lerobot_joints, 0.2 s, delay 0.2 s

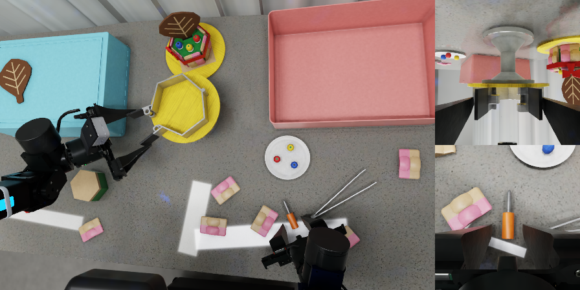R joints -8 110 13 33 -13 149, 244 -231 14, 43 21 -88, 43 -90 0, 41. L joints -3 127 54 37 54 33, 435 94 119, 44 -82 -37, 88 47 0, 83. Camera 322 -210 726, 13 21 -97, 3 -98 -21
{"right_j1.pos": -8.2, "right_j2.pos": 109.7, "right_j3.pos": 13.1, "right_j4.pos": 33.4, "right_j5.pos": -12.8, "right_j6.pos": 149.2, "right_grip.pos": 49, "left_j1.pos": -2.5, "left_j2.pos": 127.5, "left_j3.pos": 53.6, "left_j4.pos": 36.5, "left_j5.pos": 53.6, "left_j6.pos": 33.0, "left_grip.pos": 99}

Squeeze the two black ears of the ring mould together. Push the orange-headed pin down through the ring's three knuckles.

{"right_j1.pos": -8.2, "right_j2.pos": 109.7, "right_j3.pos": 13.1, "right_j4.pos": 33.6, "right_j5.pos": -12.8, "right_j6.pos": 149.2, "right_grip.pos": 42, "left_j1.pos": -2.5, "left_j2.pos": 127.5, "left_j3.pos": 53.7, "left_j4.pos": 36.7, "left_j5.pos": 53.3, "left_j6.pos": 33.0, "left_grip.pos": 95}
